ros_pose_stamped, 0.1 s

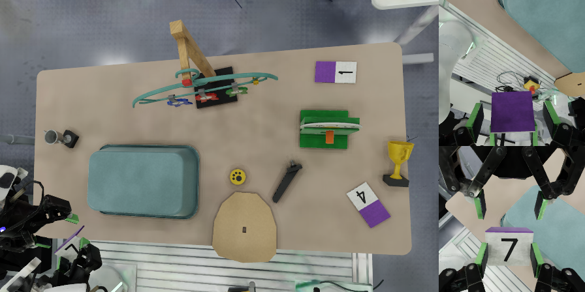R 255 238 276, 45 52 -73, 66 -74 -12, 61. L 297 274 270, -41 -22 -88, 66 -74 -12, 80. Camera 467 -210 860, 5 19 -98, 1 -98 -19
right_pose: {position: {x: 0.2553, y: 0.2378, z: 0.2761}, orientation: {x: -0.875, y: -0.313, z: -0.321, w: 0.181}}
right_gripper: {position: 0.0607}
left_pose: {position: {x: 0.2973, y: 0.2742, z: 0.2701}, orientation: {x: 0.902, y: 0.358, z: -0.240, w: 0.028}}
left_gripper: {position: 0.0798}

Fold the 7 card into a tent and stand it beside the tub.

right_pose: {position: {x: 0.2553, y: 0.2380, z: 0.2764}, orientation: {x: -0.875, y: -0.313, z: -0.321, w: 0.181}}
right_gripper: {position: 0.0206}
left_pose: {position: {x: 0.2898, y: 0.2683, z: 0.2666}, orientation: {x: 0.908, y: 0.357, z: -0.219, w: 0.022}}
left_gripper: {position: 0.0802}
